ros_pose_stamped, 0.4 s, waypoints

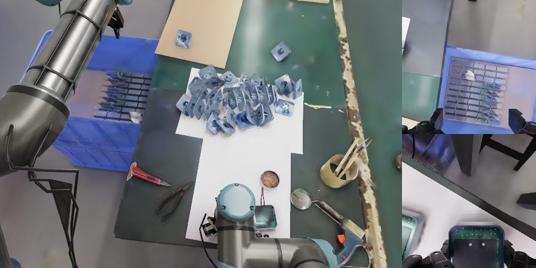R 264 -94 38, 0 0 -100, -49 87 0, 70. L 750 364 241, 0 0 -100, -17 98 0, 88. Camera 126 -41 902, 44 7 -89, 15 -99 0
right_pose: {position: {x: 0.2641, y: -0.0941, z: 0.0377}, orientation: {x: 0.255, y: -0.967, z: 0.001, w: 0.001}}
right_gripper: {position: 0.0699}
left_pose: {position: {x: 0.7504, y: 0.3642, z: 0.2409}, orientation: {x: 0.087, y: -0.996, z: -0.002, w: 0.002}}
left_gripper: {position: 0.0876}

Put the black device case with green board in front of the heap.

right_pose: {position: {x: 0.3853, y: -0.0282, z: 0.0682}, orientation: {x: 0.172, y: -0.985, z: 0.001, w: 0.001}}
right_gripper: {position: 0.0502}
left_pose: {position: {x: 0.7504, y: 0.3642, z: 0.2410}, orientation: {x: 0.087, y: -0.996, z: -0.002, w: 0.002}}
